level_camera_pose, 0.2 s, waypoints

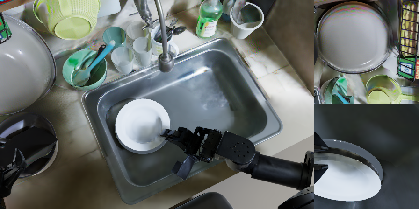R 36 1035 270, -63 70 35, -61 -72 34, 23. L -406 730 155, -14 27 95, 99 -2 15, 107. Camera 987, 0 94 35, 100 0 0
R509759317437570535439428534023 L398682289486527595599498515107

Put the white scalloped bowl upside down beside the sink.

R507760318437570535439428534023
